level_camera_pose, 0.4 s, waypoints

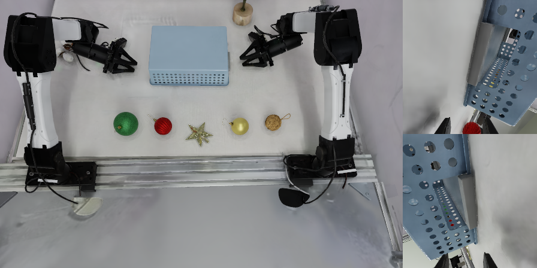R 159 837 628, -90 38 -21, 41 91 -10, 32. L -245 846 608, 90 42 -13, 43 -88 17, 31. Camera 876, 0 93 38, 100 0 0
R540709407410538479541591490032 L439711402590542487543412517031

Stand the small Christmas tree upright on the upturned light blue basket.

R548700413414550510551581530031 L423691399590541514539410518092
